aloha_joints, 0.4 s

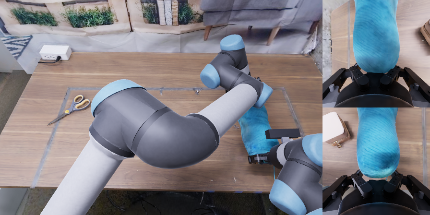R joints -217 -95 149 -157 -79 -38, 386 -314 70, 29 1 -96, 4 -100 0, 85. L joints -223 -34 54 -120 -116 135, 646 -311 72, -19 -42 -89, -4 91 -42, 85. Camera 91 47 795, 58 0 -81, 1 -100 0
[-3.885, -0.593, 0.947, -2.090, -2.023, 2.363, 1.00, -3.787, -1.665, 2.597, -2.736, -1.382, -0.664, 1.00]

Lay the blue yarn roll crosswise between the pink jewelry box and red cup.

[-3.866, -0.725, 1.144, -2.200, -2.007, 2.247, 1.00, -3.813, -1.772, 2.574, -2.585, -1.339, -0.817, 1.00]
